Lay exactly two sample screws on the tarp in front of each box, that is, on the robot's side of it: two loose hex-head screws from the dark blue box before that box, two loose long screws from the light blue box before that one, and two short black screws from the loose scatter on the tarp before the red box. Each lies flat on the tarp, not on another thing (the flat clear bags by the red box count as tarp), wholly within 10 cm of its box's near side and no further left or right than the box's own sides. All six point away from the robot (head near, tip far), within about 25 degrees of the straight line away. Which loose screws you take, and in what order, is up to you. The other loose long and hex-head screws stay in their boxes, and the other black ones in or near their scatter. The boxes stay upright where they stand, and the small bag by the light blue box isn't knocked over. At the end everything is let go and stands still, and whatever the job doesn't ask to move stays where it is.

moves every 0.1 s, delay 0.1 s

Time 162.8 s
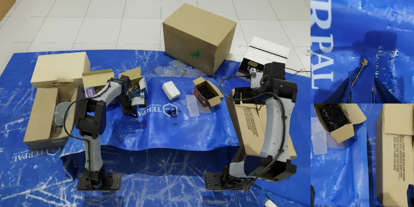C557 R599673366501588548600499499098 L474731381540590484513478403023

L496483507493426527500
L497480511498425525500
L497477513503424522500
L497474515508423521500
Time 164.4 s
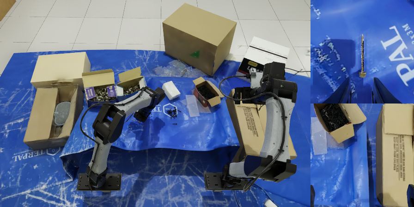C557 R599673366501588548600499499098 L480734379463592513543505590023

L492510505505496505500
L493503505504497505500
L493500506504498505500
L494499506504498505500
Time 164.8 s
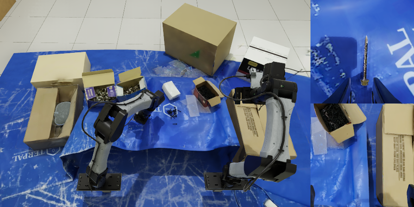C557 R599673366501588548600499499098 L479738379462591512540504592023

L494499506504499505500
L494499507504499505500
L495498507504499504500
L495499507504499504500
L495498507505499504500
L495498506504499504500
L494498506504499505500
L494498506504499505500
L495498506504499504500
L495498506504499504500
L495498506504499504500
L495498506504499504500
L495498506504499504500
L494498506504499504500
L495498506504499504500
L495499505503499504500
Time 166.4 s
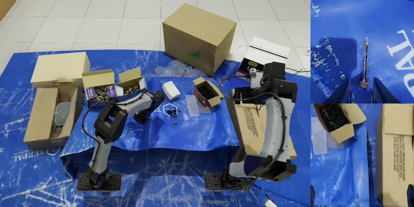C557 R599673366501588548600499499098 L478738379461591513539504592023

L496499505503499503500
L496499505503499503500
L496499504503499503500
L496499504503499503500
L496499504503499503500
L495501506503501505500
L494503508503502506500
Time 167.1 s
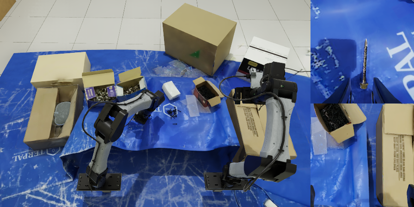C557 R599673366501588548600499499098 L478738380460590514539504592023

L494504509503503507500
L494505508502504506500
L495506507501504506500
L495505505500504506500
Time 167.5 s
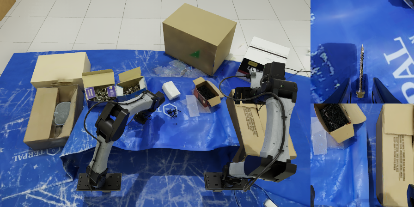C557 R599673366501588548600499499098 L477740381456588516540503591023

L495506504499503505500
L496506503499502504500
L496506503500502504500
L496506502499501504500
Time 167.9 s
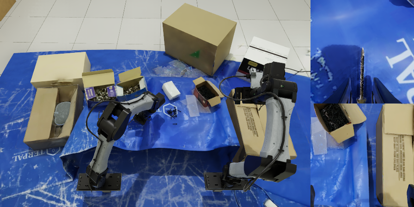C557 R599673366501588548600499499098 L476742381453587515542507591023

L496507502499501504500
L497507502499501503500
L497506502499501503500
L496506502499501503500
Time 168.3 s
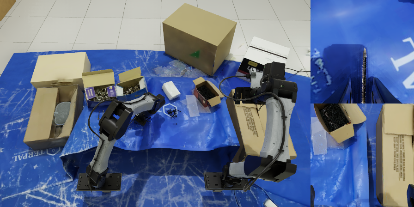C557 R599673366501588548600499499098 L476745381452587513541509591023

L497506502499501503500
L496507502499501503500
L496510501498501504500
L500500500500500500500
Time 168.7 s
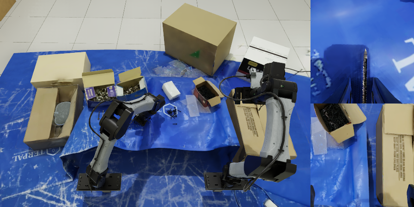C557 R599673366501588548600499499098 L475746381451586513542510590023

L500500500
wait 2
L500500499500500500494
L500500499499500500494
L500500499499500500488
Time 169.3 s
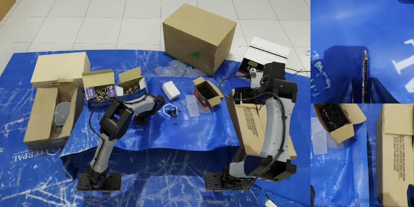C557 R599673366501588548600499499098 L475746381450586513542510590020

L500500500500500500490
L500500500500500500492
L500500500500500500495
hold
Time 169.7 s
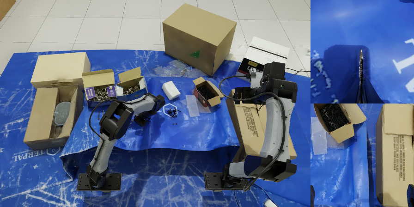C557 R599673366501588548600499499098 L475746381450586513542510590004

hold
hold
L500500500500500500504
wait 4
L503482504505500496500
L506464508510500493500
L507442515509507491500
L508424523507514490500
L505431527503524492500
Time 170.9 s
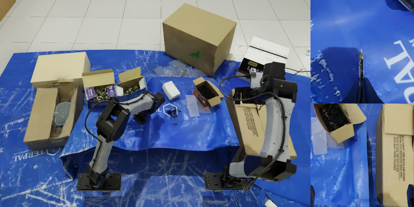C557 R599673366501588548600499499098 L476738382455587518545505589003

L500443530500531493500
L494466524497538497500
L493482522496543498500
L493488520497547500500
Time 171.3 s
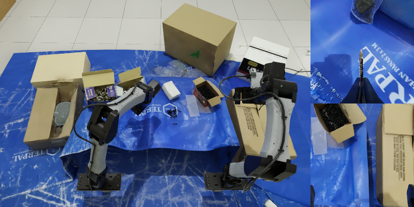C557 R599673366501588548600499499098 L477725390468590529568500574003

L493491520499549501500
L495489523502550502500
L496487523504550503500
L498506516501540505500
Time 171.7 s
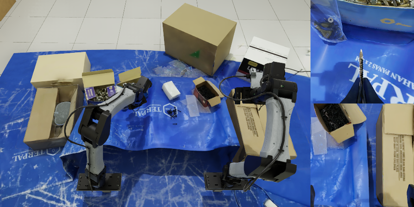C557 R599673366501588548600499499098 L474725399489590542595497532003

L499526509498530505500
L500530502497519504500
L499529501497511503500
L498523500497506502500
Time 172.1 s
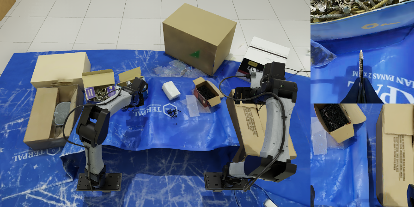C557 R599673366501588548600499499098 L474732400496590544600500510003

L498517502499503501500
L498510502
L498505501
L498501502
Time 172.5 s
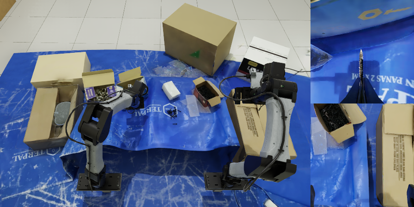C557 R599673366501588548600499499098 L474737400496590543600501507003

L498501502
L498501502
L498501502
L498500502
L498500503
L498500502
L498500502
L498500502
L498500502
L498500502
L498500502
L499500502
hold
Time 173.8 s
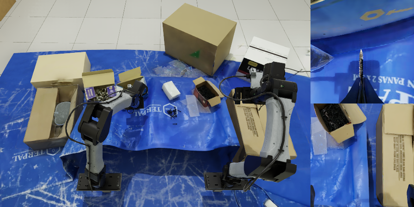C557 R599673366501588548600499499098 L473737400496590543600501506003

hold
hold
L500502502
L500505504
L500505504
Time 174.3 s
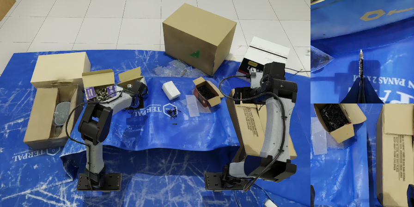C557 R599673366501588548600499499098 L473738401496590543600501506003

L500506502
L501506502500500501500
L500505501
L500506500
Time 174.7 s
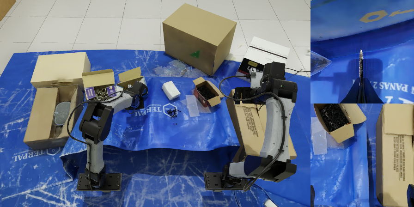C557 R599673366501588548600499499098 L473740401496590543600501506003

L499506499499500502500
L499508498
L498509497497500502500
L498509497498500502500
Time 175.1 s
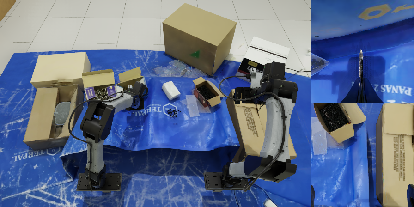C557 R599673366501588548600499499098 L473742401496591542600502506003

L499507497498500502500
L498508497
L498509497498499502500
L498509496497499502500
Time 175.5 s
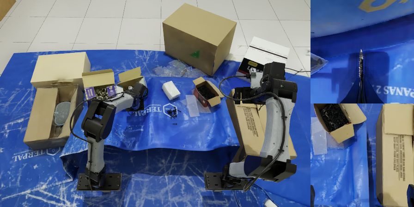C557 R599673366501588548600499499098 L473744401495591540600503506003

L498512496497499502500
L500500500500500500500
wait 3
L500501500500500500515
L500501500500500500515
L500500500500500500510
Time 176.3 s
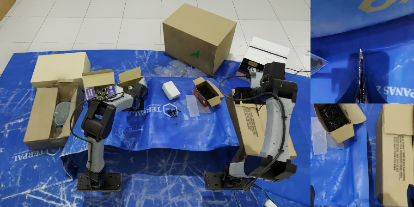C557 R599673366501588548600499499098 L473744401495591540600503506017

hold
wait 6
L501479503505500498500
L503458507510500496500
L505430514513500495500
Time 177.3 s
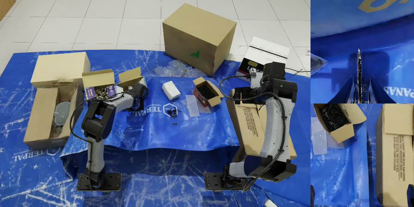C557 R599673366501588548600499499098 L473744401495591541600503506017

L506407521514500494500
L504411526510500496500
L502424528506500498500
L499443533503511499500
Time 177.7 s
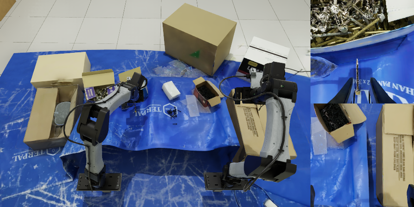C557 R599673366501588548600499499098 L474724405497589546600500506017

L500457543503521499500
L499478551503532500500
L501489555504539501500
L504496551505542501500
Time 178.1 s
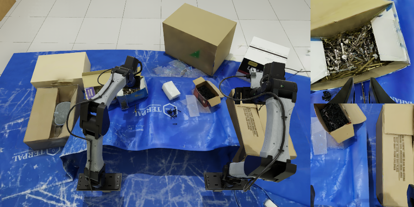C557 R599673366501588548600499499098 L471712420506588548599499489017

L507498545506542501500
L509516525503531501500
L510532510501520500500
L510532501500511500500
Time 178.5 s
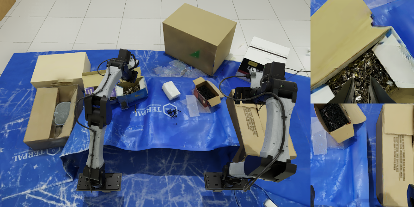C557 R599673366501588548600499499098 L469717434520587546591501458017

L508531495497506500500
L507524496498504499500
L506519498499503499500
L506513497
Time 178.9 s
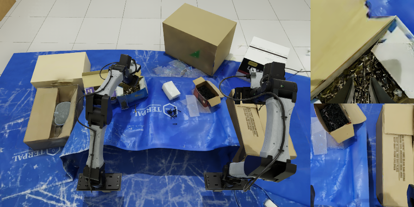C557 R599673366501588548600499499098 L469726434522587544588501453017

L505507497
L505504498
L506502498
L505502498
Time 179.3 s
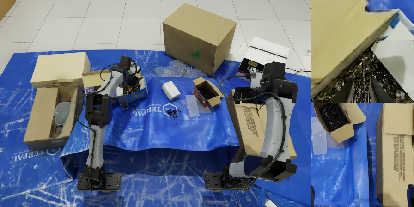C557 R599673366501588548600499499098 L469728434523587543588501452017

L505502498
L505502498
L506502498
L505502498
L504502499
L504502499
L504501499
L504502499
L503502499
L503502499
L504502499
L504502499
L504502499
L503502499
L503502499
L502501499
L502502499
L502502499
L502502499
L502501499
L503504501
L504507502
L504507502
L503506501
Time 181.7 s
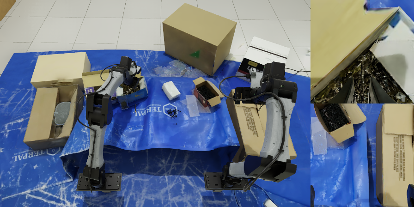C557 R599673366501588548600499499098 L470730434523587543587501451017

L503505501500501499500
L503505500
L503508499498501499500
L503510498
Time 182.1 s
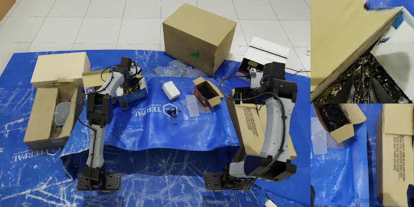C557 R599673366501588548600499499098 L470731434524587543587500451017

L502510499498500500500
L502508499
L502509499498500500500
L501509498
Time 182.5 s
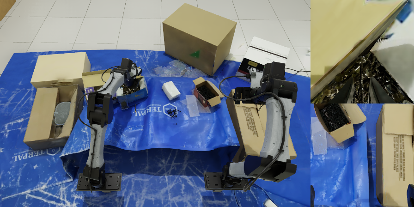C557 R599673366501588548600499499098 L470734434524588541587499451017

L501509498498500500500
L502509498498500500500
L502508499
L502510499497500500500
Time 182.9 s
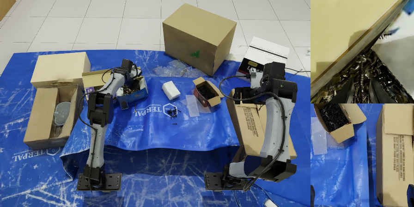C557 R599673366501588548600499499098 L470736434524589540587499451017

L502513498497500500500
L500500500500500500500
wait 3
L501501500500500500494
L501501500500500500494
L501501500500500500491
L501501500500500500493
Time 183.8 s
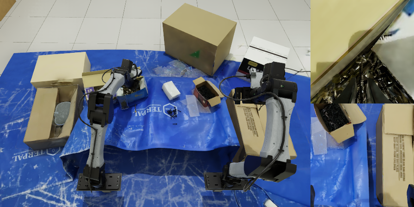C557 R599673366501588548600499499098 L470736434524588540587499451008

L500501500500500500495
hold
hold
hold
L500501499500500500504
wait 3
L500482501503500499500
L501463503507500499500
L499456501509500498500
L497448500510500498500
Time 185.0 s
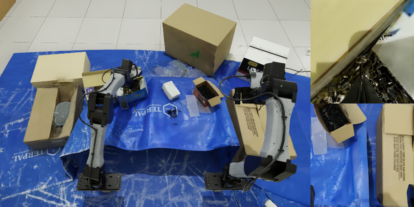C557 R599673366501588548600499499098 L470736434524588541587499451004

L498434501513500497500
L500424501515500497500
L500418497517500496500
L500415493518500496500
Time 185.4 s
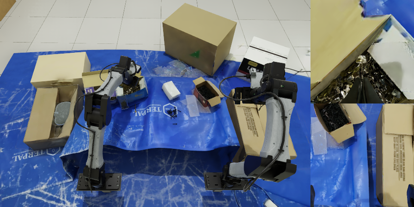C557 R599673366501588548600499499098 L470724434525584548587502451004

L501434473510513500500
L503454456502526504500
L506474440498538505500
L506483436499544504500
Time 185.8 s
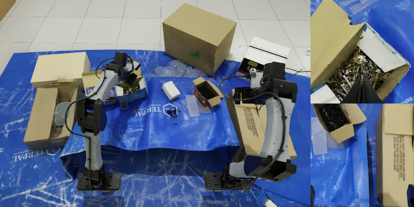C557 R599673366501588548600499499098 L470710424531583546580504440004

L507486435501546501500
L508485437504547498500
L509497448503548497500
L508510458502548497500
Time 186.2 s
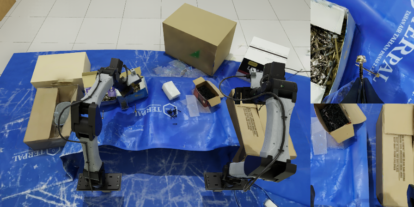C557 R599673366501588548600499499098 L469713403544587521546498411004

L507513468505549496500
L505516473505550495500
L503519472505550492500
L503517473507550488500
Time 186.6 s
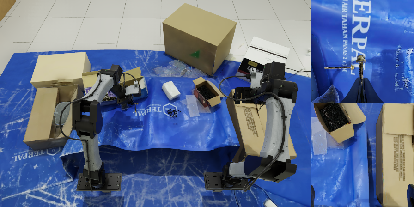C557 R599673366501588548600499499098 L469721391550586493500492400004

L504519479508540487500
L505524481506531488500
L504524486504519491500
L504522492502511493500
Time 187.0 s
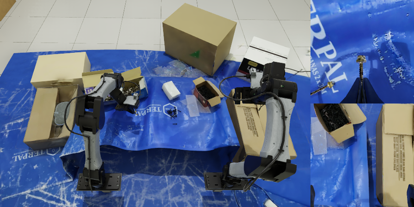C557 R599673366501588548600499499098 L468730383551582474462495408004

L504515497502505495500
L504512498501502496500
L503505498500501497500
L503500498
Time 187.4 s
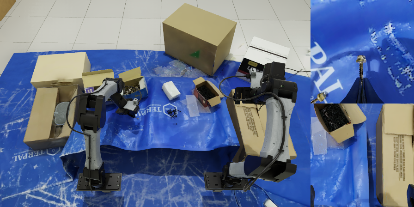C557 R599673366501588548600499499098 L468738382552581472455498410004

L503497499
L503496500
L503496500
L503496500
L503496500
L503496500
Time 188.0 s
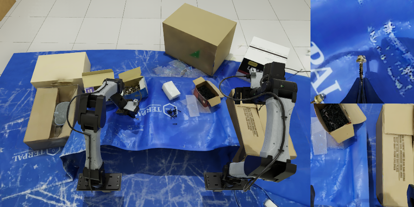C557 R599673366501588548600499499098 L468738382552581472455498411004

L503496501
L502496500
L502497501
L502497501
L502496501
L502497500
L502497501
L502497501
L502497500
L502497501
L502497500
L502497500
L502497500
L502497500
L502496500
L502497501
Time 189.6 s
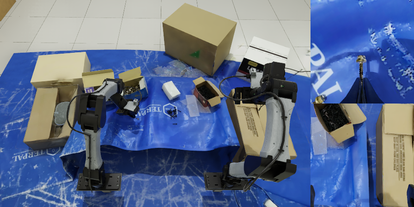C557 R599673366501588548600499499098 L469738382552580472455498411004

L502497501
L502500501
L503503502500499498500
L503504502
L503506500
L503507499498500498500
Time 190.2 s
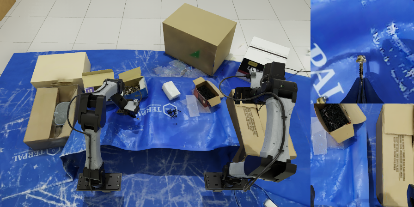C557 R599673366501588548600499499098 L469739383553580472455499411004

L502506499497500498500
L502507499497500499500
L502506500498500499500
L502504500
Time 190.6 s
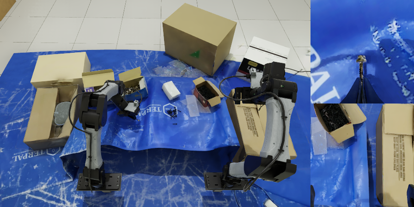C557 R599673366501588548600499499098 L469742382554579470455496411004

L502504500499499499500
L501505499498499499500
L501506497496499499500
L501507497496500500500
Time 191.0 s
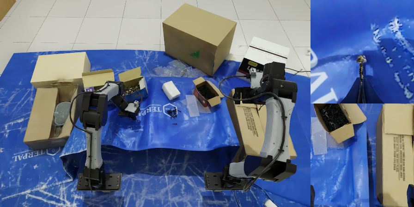C557 R599673366501588548600499499098 L469744382554578469455495411004

L501507498497500500500
L500500500500500500500
L500500500
hold
